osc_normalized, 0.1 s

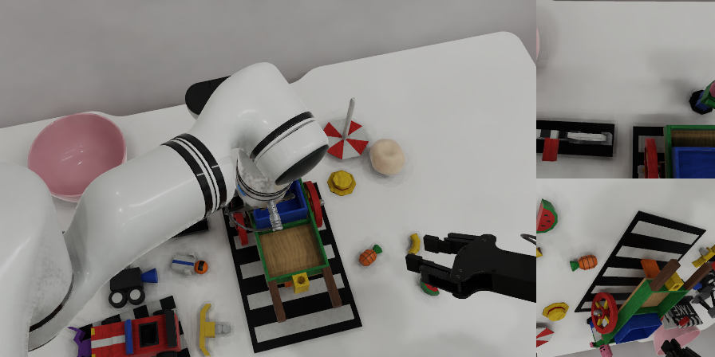R 274 -162 206, 58 60 -54, -50 79 34, 36. L 417 7 134, 26 1 -96, 1 -100 0, 11. Camera 111 68 804, 45 -11 -89, -25 -97 0

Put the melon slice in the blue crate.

[0.009, -0.020, -0.034, -0.075, 0.080, -0.038, -0.18, 0.000, 0.000, 0.000, 0.000, 0.000, 0.000, 0.62]
